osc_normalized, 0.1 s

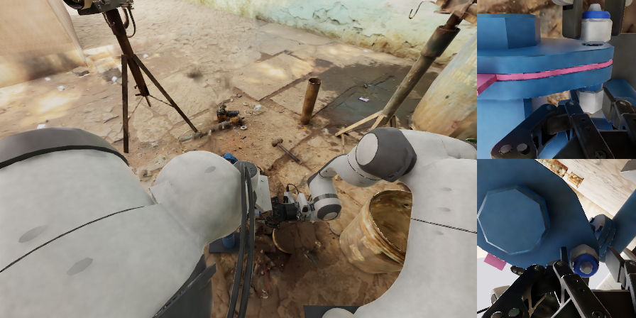R 389 -88 164, -4 100 0, -84 -3 -54, 46. L 387 -15 174, 6 3 -100, -100 -4 -7, 29. Camera 60 -12 919, 64 1 -76, 1 -100 -1

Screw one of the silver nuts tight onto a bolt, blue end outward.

[0.002, 0.001, 0.002, 0.000, 0.000, 0.000, -0.04, 0.000, 0.000, 0.000, 0.000, 0.000, 0.000, 1.00]
